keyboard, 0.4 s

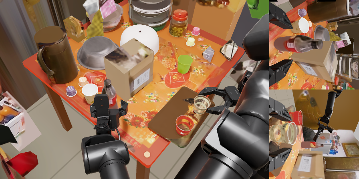R 310 859 619, -97 0 -26, -26 0 97, 82. L -103 801 577, -6 50 86, 100 0 8, 92. Camera 921, 0 78 63, 100 0 0

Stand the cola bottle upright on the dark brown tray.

R> d18 r23 w27 i2 q1 l2 L> a1 f14 w25 x6
